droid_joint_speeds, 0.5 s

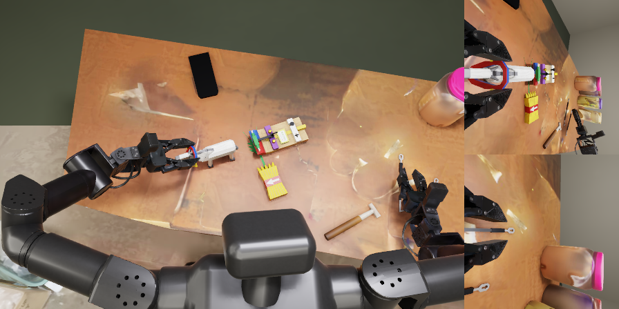R joints -72 -81 150 -92 -96 -56 -12, 370 -562 67, 86 -15 -50, -17 -99 0, 32. L joints -92 69 -134 -99 60 -22 -26, 419 167 151, 27 -83 -49, -95 -31 0, 49. Camera 13 58 1315, 32 -1 -95, -1 -100 1

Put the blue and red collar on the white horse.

[0.00, 0.00, 0.00, 0.00, 0.00, 0.00, 0.00, 0.69, 0.05, -0.07, 0.01, 0.05, 0.01, -0.03, 0.04, 0.94]
